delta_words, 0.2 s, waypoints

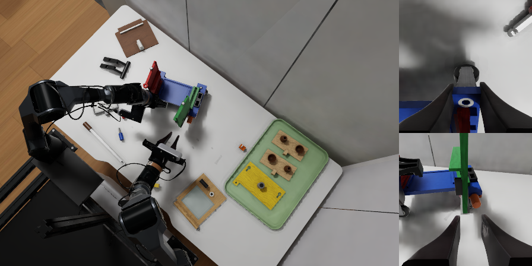R -98 1088 223, 43 35 83, 89 -1 -46, 25. L -194 1130 378, 8 97 24, -94 0 33, 30. Camera 1191, 0 98 22, 100 0 0

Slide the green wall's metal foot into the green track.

R right 2 up 1 away 12 tipaway 1 open 1 L right 0 tipright 1 close 30
